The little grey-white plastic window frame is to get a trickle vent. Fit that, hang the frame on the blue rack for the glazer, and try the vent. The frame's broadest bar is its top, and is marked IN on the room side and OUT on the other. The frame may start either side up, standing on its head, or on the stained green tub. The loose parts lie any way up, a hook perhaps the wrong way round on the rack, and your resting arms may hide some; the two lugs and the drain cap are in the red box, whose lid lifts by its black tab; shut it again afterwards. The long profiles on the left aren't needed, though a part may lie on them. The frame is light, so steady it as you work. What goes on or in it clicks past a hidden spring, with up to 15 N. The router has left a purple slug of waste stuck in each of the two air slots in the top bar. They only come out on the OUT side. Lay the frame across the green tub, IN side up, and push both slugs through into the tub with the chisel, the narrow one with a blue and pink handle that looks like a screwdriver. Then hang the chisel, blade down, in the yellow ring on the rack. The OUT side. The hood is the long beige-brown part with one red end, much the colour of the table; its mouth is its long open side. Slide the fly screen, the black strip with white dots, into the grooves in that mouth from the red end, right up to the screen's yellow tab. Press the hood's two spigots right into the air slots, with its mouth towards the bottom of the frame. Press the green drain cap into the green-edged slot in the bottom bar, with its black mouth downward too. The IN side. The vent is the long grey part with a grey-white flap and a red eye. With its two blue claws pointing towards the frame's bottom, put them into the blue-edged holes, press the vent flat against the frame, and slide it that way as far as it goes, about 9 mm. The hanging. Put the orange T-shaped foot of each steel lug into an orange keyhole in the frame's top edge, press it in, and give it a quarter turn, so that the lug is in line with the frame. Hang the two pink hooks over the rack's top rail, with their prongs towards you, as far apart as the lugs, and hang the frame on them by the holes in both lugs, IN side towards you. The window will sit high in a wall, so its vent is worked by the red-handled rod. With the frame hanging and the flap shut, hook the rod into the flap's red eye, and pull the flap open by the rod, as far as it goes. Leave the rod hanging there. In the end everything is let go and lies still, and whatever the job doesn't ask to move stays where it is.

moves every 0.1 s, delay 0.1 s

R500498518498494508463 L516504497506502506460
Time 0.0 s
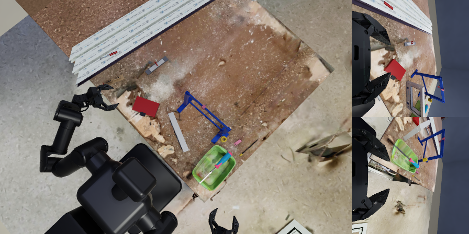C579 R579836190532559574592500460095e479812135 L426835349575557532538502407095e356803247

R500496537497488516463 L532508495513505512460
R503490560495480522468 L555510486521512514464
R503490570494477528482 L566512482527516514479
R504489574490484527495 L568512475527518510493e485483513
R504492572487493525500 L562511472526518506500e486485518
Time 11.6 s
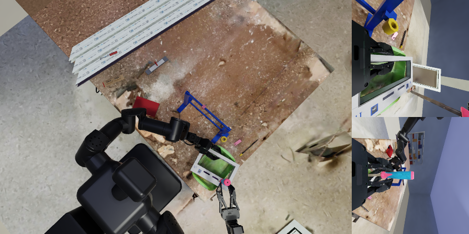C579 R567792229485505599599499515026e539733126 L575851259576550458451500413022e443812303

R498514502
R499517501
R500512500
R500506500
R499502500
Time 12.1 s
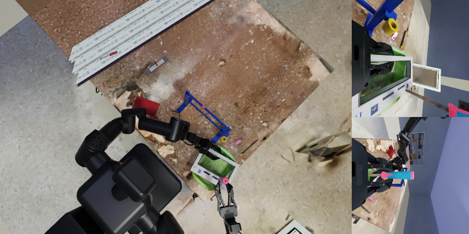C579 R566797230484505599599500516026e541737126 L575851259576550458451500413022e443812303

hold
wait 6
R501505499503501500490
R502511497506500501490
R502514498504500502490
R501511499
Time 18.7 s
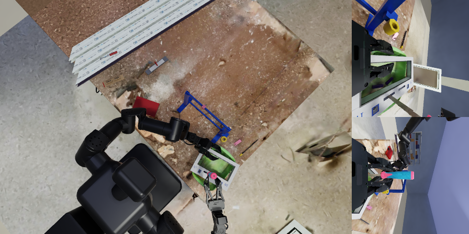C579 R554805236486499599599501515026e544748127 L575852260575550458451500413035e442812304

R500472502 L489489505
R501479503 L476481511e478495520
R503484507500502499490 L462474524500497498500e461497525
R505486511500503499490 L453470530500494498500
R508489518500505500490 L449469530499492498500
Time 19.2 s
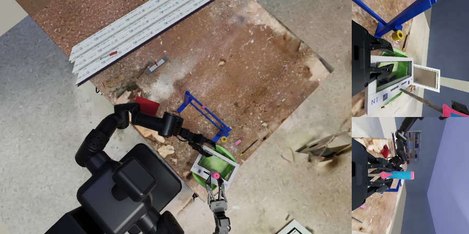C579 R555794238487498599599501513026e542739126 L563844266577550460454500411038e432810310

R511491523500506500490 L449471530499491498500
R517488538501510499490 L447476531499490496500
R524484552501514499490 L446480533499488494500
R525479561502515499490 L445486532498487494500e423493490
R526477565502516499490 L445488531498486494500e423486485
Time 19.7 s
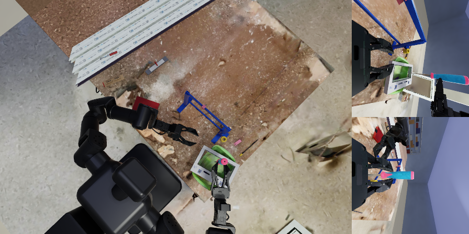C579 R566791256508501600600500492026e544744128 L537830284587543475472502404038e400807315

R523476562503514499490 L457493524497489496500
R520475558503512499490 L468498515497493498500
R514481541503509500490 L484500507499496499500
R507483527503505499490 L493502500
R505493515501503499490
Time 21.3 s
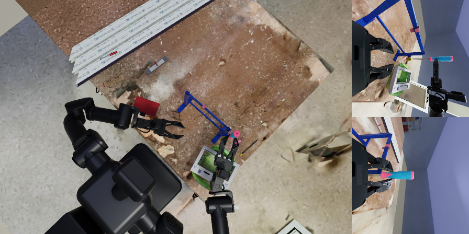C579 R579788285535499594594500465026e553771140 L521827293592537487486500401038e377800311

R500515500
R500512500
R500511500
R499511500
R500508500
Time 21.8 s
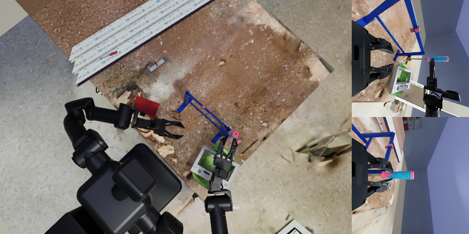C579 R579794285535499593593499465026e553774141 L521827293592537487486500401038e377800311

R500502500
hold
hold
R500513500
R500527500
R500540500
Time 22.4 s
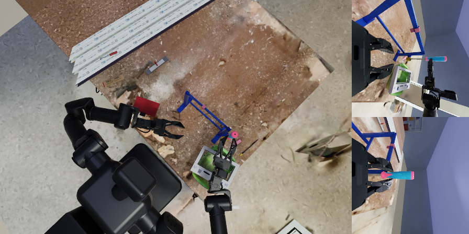C579 R579797285535498594594499465026e552777142 L521827293592537487486500401038e377800311

R499540500
R499540500
R499540500
R499538500
R499536500e487526505
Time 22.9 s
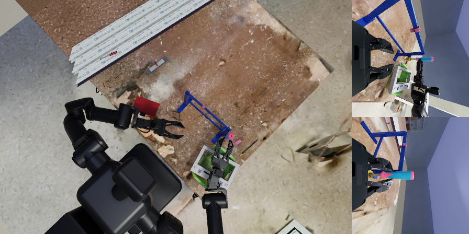C579 R579816285535498594594499465026e549787145 L521827293592537487486500401038e377800311

R499525500e489520503
R500517499
R500510500
R500508500
R499505500
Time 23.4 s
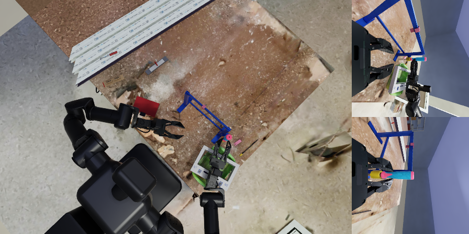C579 R579826285535499593593499464026e546794147 L521827293592537487486500401038e377800311

R499502500
hold
hold
R499500501500500500537 L492505515500495501526
R500500501500500500537 L484509530499489501526
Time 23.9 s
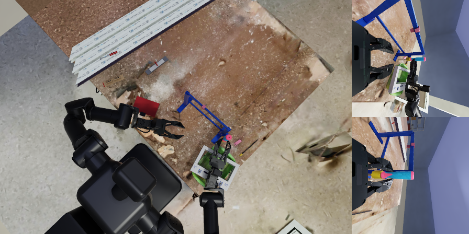C579 R579827285535499593593499465027e545795147 L521827294592537488487500401041e376799311

R500500500500500500532 L474516545499483501520
R500501500500500500515 L467522555499480502508
R495501486500500500505 L463528558500480503500
R489501472 L464528559501482502500e477492481
R490505471 L463528559501484501500e480499477
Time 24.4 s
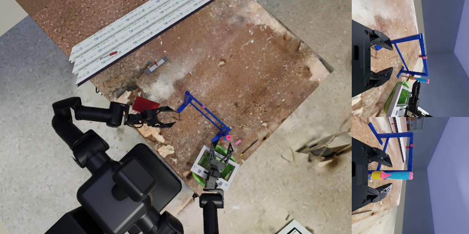C579 R578826282535497594594500465061e545794145 L507834319592537517518500402064e364790308

R493506478 L463525560500484499500
R499505483497503501489 L462523560501485500500
R504505485496505501489 L461521560501485501500
R508505490495506502491 L461518560500487501500
R513505492495507502500 L461516560499488501500e495506486
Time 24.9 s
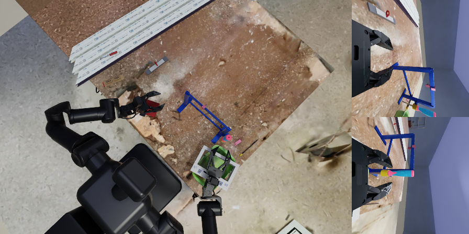C579 R577828272540502592592499460053e545787139 L489843349584535541543502410064e357790299

R526504492492512502500 L462518562499489501500e500511488
R538507491488517504500 L464522561499490500500
R537501495489515504500 L469526562500492500500
R534498499491512503500e503500505 L472530561501493499500
R533498505492506505500e504502507 L475531559501493499500
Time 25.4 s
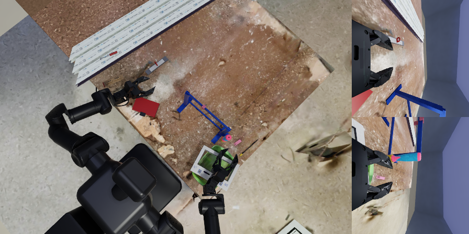C579 R592833268560521577580496440051e548783140 L472855379576536553557501418064e359795297

R531500511493502508500 L477532557500493498500
R529499512494500506500 L484522544501495498500e527525503
R525496513496499505500 L488516532501496499500
R520502511495499507500 L495507517
R518506510494499508500 L499502506
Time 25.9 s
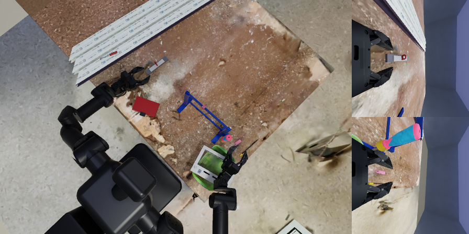C579 R605836272557539572579498438051e551784145 L462867401572534560564500423064e370806298

R514510510494500509500
R512512509493501510500
R506515510492502510500
R504515510492503509500
R496521510491505509500
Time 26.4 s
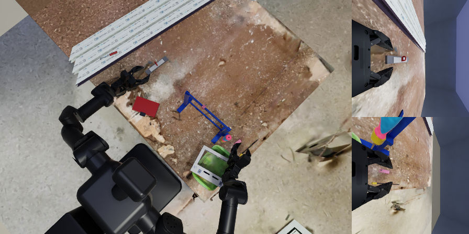C579 R610845275549560564578504437051e555787155 L462867402572534561564500423064e370806299

R491525509489506510500
R486528511488506511500
R488526511488507510500e499517543
R492513509494503505500e498512527
R496501508
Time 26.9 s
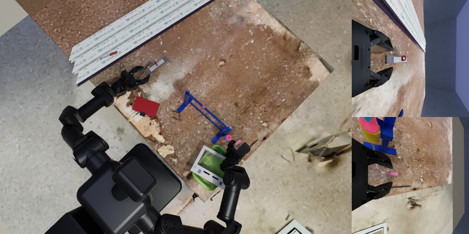C579 R605858278543579544570502428051e556793171 L462867402572534560564500423064e371806299

hold
hold
hold
R506511505500499501485 L510504507500501500487
R513522511500499501485 L520509514500501500487
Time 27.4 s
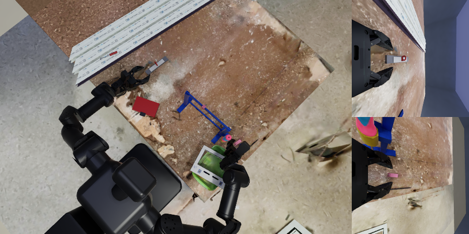C579 R605859279543579545570503428050e556794174 L463867402572534560564500423063e372807299

R512524512500499501489 L523508518500500499489
R510521513 L522506517500500499495
R508514509 L515504513
R504509507 L510501509
R502504504500500500463 L504501505500500500460
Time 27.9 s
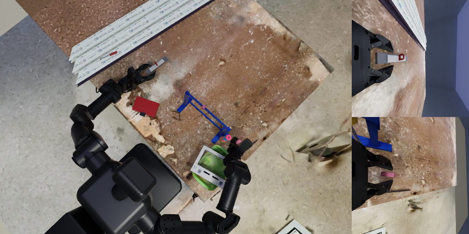C579 R611869284541579545571504429037e555796181 L472871408573534559563500422051e383811303

R500501502500500500463 L502500502500500500460
R500499501500500500473 L500500501500500500460
R500500500500500500483 L500500501500500500468
R500500500500500500483 L499500500500500500468
R500500500500500500483 L499500500500499500468
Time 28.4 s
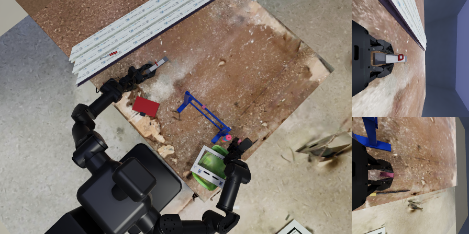C579 R611869285541579545571504429019e555796182 L473871409573534559563500422033e384812304

hold
hold
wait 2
R501483500 L500490500
R501467499 L500479500
R505448497506498499490 L501475500501502500490
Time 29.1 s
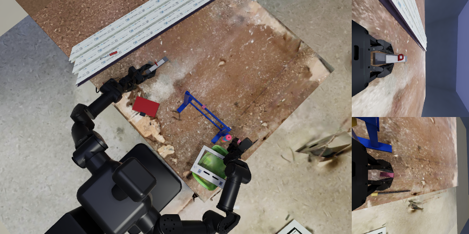C579 R610866284540580545571504429019e556795180 L473870409573534560564499423033e383811304

R505441494512496499490 L501479498501503500490
R506436488515496497490 L502485493501505500490
R503433487516497496490e497491456 L503485490501506500490
R498431492516498493490e492497460 L505483481501511500490
R492432499517500490490 L508480473502516500490
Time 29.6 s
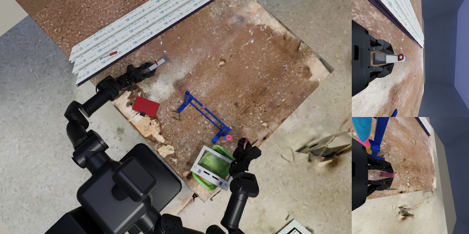C579 R611833283541564565575517436019e557788165 L474860405578533553557500418033e377806305

R487436504518501489490 L507478463502522502490
R486439504517502488490 L507478455502527504490
R481447504515502488490 L506479446503532506490e487476510
R477452505514501488490e487514490 L506482439503535508490e492478511
R468460505513501488490e485520494 L508486437503535509490
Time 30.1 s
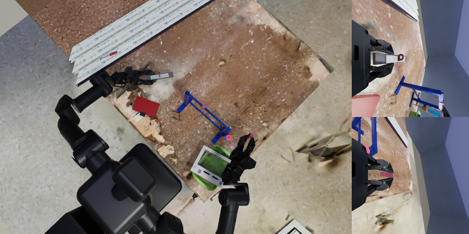C579 R605799286553531579578520440019e552789152 L478851380592538512511504401032e370795309

R462465506513502488490 L511488436505534510490
R456477507510501489490 L517490435507533511490
R455484506508500490490 L520490436508532511490
R453495505506500491490 L526488438510529509490
R452504504505500492490e478527504 L531486440512527508490e522507511
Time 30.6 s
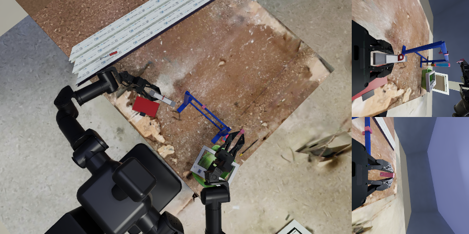C579 R587783288560501580579513441018e545799151 L485848346574557465452509413032e373788317

R454512504503500493490e476527504 L534486439513526507490e529514510
R458516503502500495490 L538484439514526505490
R466516504501500495490 L536485438515528504490
R472516505500501495490 L535485437516530502490
R480517508500503495490 L531487438516530501490
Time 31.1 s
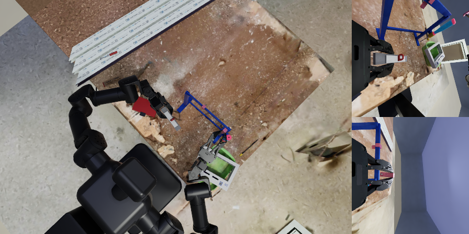C579 R568787290560489579580504440018e536809154 L500844315544577453415517449032e388794322

R484520510500504494490 L527488439515530500490
R488519512499504494490 L520491453512523499490e542509501
R491518512499503495490 L514493466508516498490e531505500
R496513512499503496490e487513514 L506497484504508499490
R500512511499503497490e489511513 L502498495502503500490
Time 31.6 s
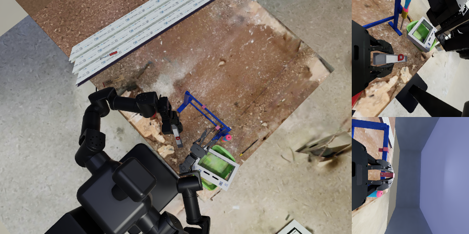C579 R561795295563482575576494435018e531816160 L510841292525586456403523490032e408799324

R503509512 L501499501
R506506512
R511501514
R514501516 Le499492505
R510499510 Le499493505
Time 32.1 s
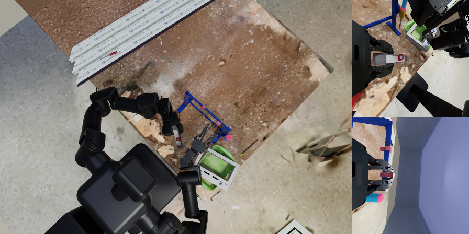C579 R564799301564482575575492434018e528819166 L510840291524587457403523492032e410799324

R505497503 L500499503
R501498500
hold
hold
hold
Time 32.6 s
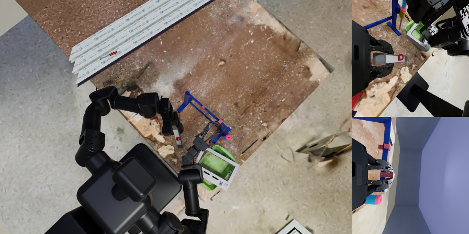C579 R566799303564482574574493434018e529819168 L510840291524587457403523492032e410797325

hold
hold
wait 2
R503504503499499501490
R505508506497498502490
R506508505
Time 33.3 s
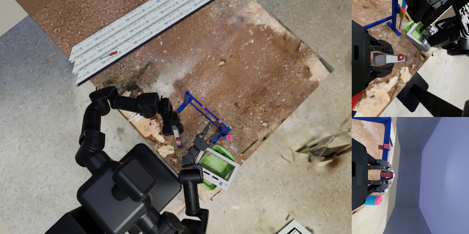C579 R566800304564483575575493435018e529819168 L510840291524587457403523492032e410797325

R504506502
R502508501
R500509501
R500508501
R500507500
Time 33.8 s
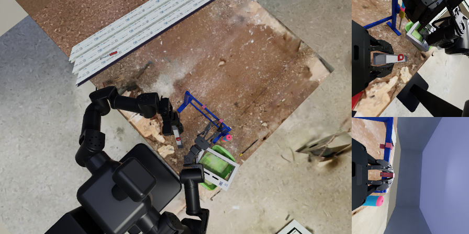C579 R568802304563484576576493435018e529819169 L510840291524587457403523492032e410797325

R500505500
R500505500
R500505500
R500505500
R500504500
R500502500
hold
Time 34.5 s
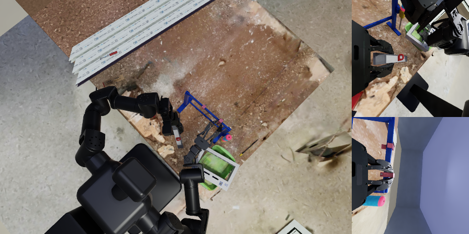C579 R568803305563484576576492435018e529819169 L510840291524587457403523492032e410797325

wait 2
R500504500
R500506499
R499508499
R499508499
R499508500499500501519
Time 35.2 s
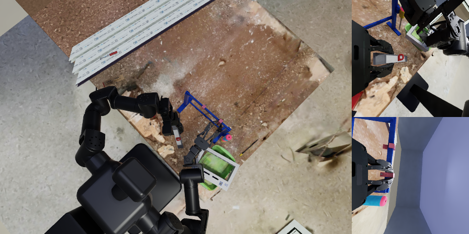C579 R568805304563484576576492435018e529819169 L510840291524587457403523492032e410797325

R499507500499500501519
R499507500499499501516
R498507500499499501507
R499505500
R500504500
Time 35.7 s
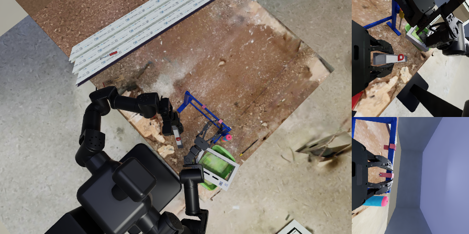C579 R567806304563484576576493435035e528819168 L510840291524587457403523492032e410797325

R500503500
R500503500
R490506488
R479508475
R474504472499497499526
R475502475498495498526
R477499480495489496520e507481464
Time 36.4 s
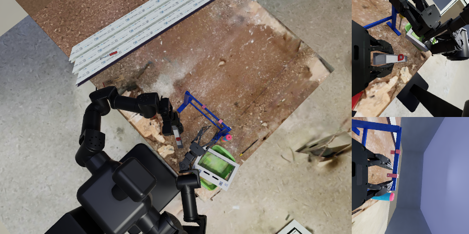C579 R560809296561486578577491437047e528816159 L510840291524587457403523492032e410797325

R477497484493483494508e515472461
R481494483491478489500
R480494484491474486500
R487495487493476484500
R492497491495479484500
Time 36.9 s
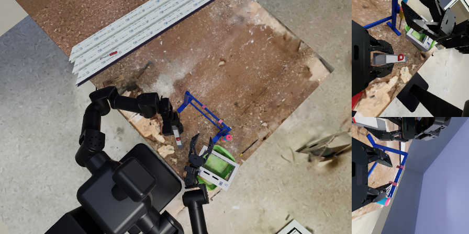C579 R548809289526491596591471472061e538800142 L510840291524587457403523492032e410797325

R494498494497476480500e515476495
R492496495498472476500e513485502
R498499495499474473500
R500497497502474471500
R500497499503476470500
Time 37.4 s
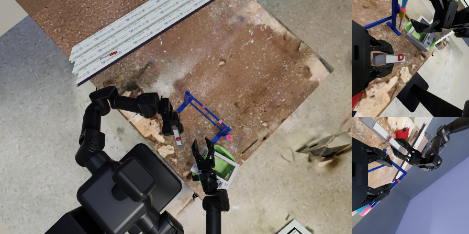C579 R541810285475497597574435517061e545790142 L510840291524587457403523492032e410797325

R498496500505478469500
R494496498506479468500
R492497497506480467500e511506531
R490497496506482468500e509503526
R490495496507484469500
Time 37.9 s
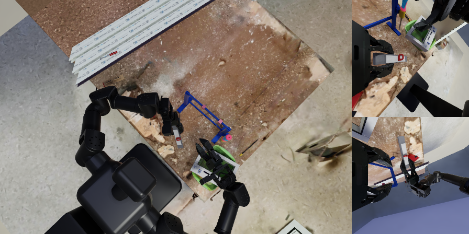C579 R537813282442518580516407532061e551794156 L510840291524587457403523492032e410797325

R484498492506484467500
R480499489505484465500
R475501488504485464500
R475503487504487464500
R474507489503488464500e500500498
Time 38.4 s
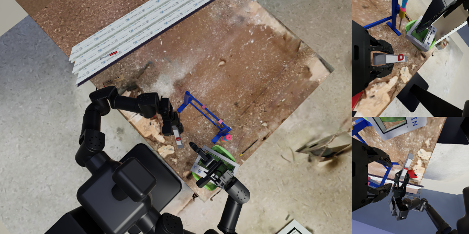C579 R528817277443550566451415522061e555791161 L510840291524587457403523492032e410797325

R474511491501489464500e500502505
R473511495500489466500
R475511497500489467500
R477512502500488465500
R477514505500487464500
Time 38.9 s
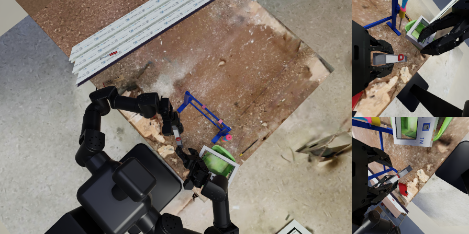C579 R518825273475578557408463510061e556791166 L510840291524587457403523492032e410797325

R479513509501487466500
R482513511502487468500
R485510510501489475500
R486508508501492482500
R493503505501495490500
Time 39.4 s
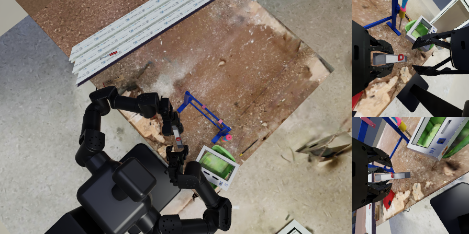C579 R511833277511582556402517494061e556794186 L510840291524587457403523492032e410797325

R495500501500497498500
R501497501
R501498501
R501498501
R501498501
R501498501
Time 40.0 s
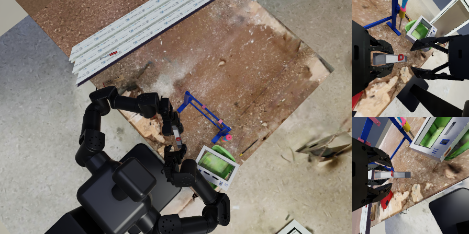C579 R510834277513582556403521491061e555795190 L510840291524587457403523492032e410797325

hold
hold
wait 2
R502512508500500499490
R505524515500499499490
R502529515499499501492
